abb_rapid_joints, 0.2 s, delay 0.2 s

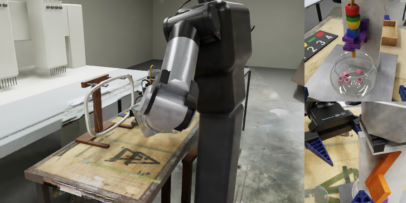R joints -46 -88 77 -107 4 -49 -39, 267 -135 172, 2 95 -30, 100 -2 0, 0. L joints 8 50 -39 -118 -44 -14 26, 254 23 92, 47 -86 -21, -88 -48 0, 96. Camera -344 993 497, 49 -82 -30, -86 -52 0
T_ROB_R: MoveAbsJ [-46.0,-88.5,76.9,-106.6,4.3,-48.5,-38.7], vmax, fine, tool0;
T_ROB_R: g_MoveTo 0.0;
T_ROB_L: MoveAbsJ [8.1,50.0,-39.2,-117.6,-44.3,-14.1,25.8], vmax, fine, tool0;
T_ROB_L: g_MoveTo 95.5;

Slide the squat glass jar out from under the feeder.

T_ROB_R: MoveAbsJ [-45.5,-89.1,76.8,-104.2,4.1,-51.6,-39.4], vmax, fine, tool0;
T_ROB_L: g_MoveTo 95.7;
